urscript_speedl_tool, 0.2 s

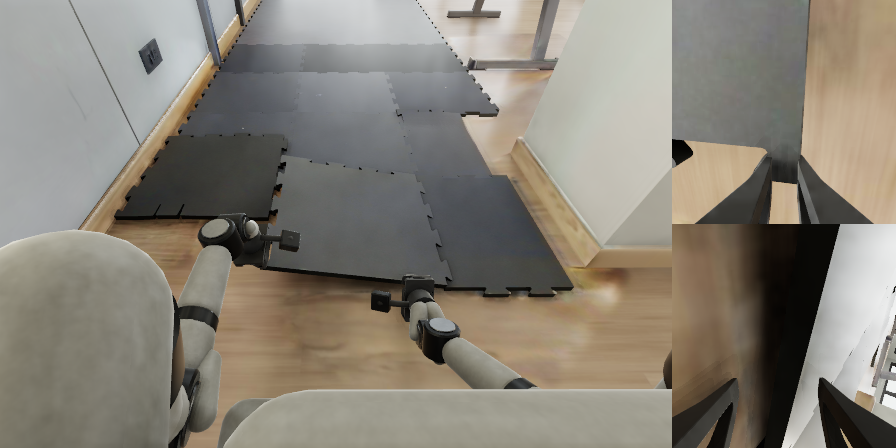R 187 714 476, -1 57 82, 0 -82 57, 52. L -180 642 497, 10 98 15, 0 15 -99, 14. Base. Camera 753, 0 71 70, 100 0 0

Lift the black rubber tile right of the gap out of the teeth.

speedl(in_tool([-0.004, -0.017, 0.021, -0.08, -0.02, -0.03]), a=5) # right
rq_move(107) # right
speedl(in_tool([0.000, 0.000, 0.000, 0.00, 0.00, 0.00]), a=5) # left
rq_move(255) # left
set_base([0.000, 0.000, 0.00])
